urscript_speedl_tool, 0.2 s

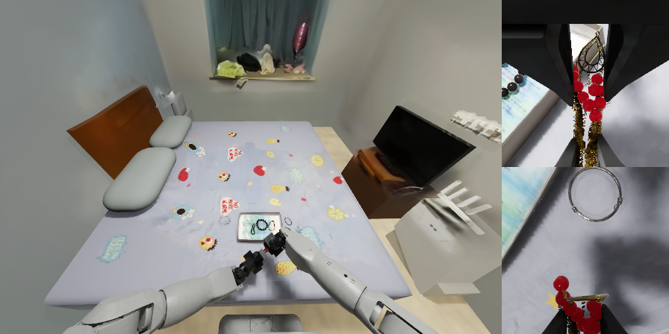R 99 934 290, -26 96 5, 59 21 -78, 22. L 62 943 266, 60 52 60, 60 21 -78, 13. Base. Camera 1041, 0 70 71, 100 0 0

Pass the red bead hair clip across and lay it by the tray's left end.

speedl(in_tool([0.005, 0.000, 0.003, -0.01, 0.01, 0.01]), a=5) # right
rq_move(255) # right
speedl(in_tool([0.005, -0.012, 0.002, 0.00, 0.02, -0.01]), a=5) # left
rq_move(255) # left
set_base([0.000, 0.000, 0.00])
